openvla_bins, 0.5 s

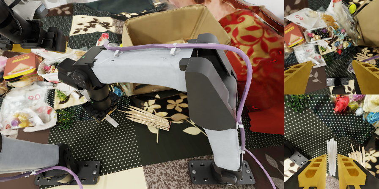R -133 70 517, -10 55 83, 66 -59 47, 20. L -284 -133 422, 2 19 98, 100 2 -3, 93. Camera 548, -1 -61 -80

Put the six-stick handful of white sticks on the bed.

118 161 166 132 134 121 42 128 128 128 128 128 128 255
